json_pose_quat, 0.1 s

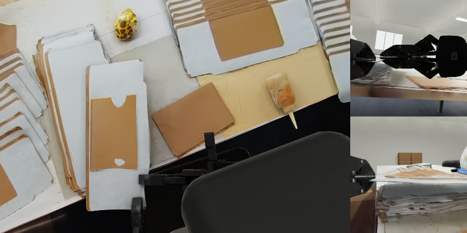R 129 160 69, 26 96 -13, -3 -13 -99, 2. L 75 190 68, 98 -20 -1, -4 -12 -99, 2. Camera 153 66 871, 15 -4 -99, -26 -97 0
{"right": {"position": [0.129, 0.160, 0.069], "rotation": [0.653, -0.746, 0.099, -0.087], "gripper": 0.002}, "left": {"position": [0.075, 0.190, 0.068], "rotation": [0.409, -0.483, 0.521, -0.573], "gripper": 0.002}}

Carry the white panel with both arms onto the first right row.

{"right": {"position": [0.145, 0.142, 0.102], "rotation": [0.652, -0.738, 0.131, -0.119], "gripper": 0.000}, "left": {"position": [0.093, 0.176, 0.099], "rotation": [0.385, -0.457, 0.541, -0.592], "gripper": 0.000}}
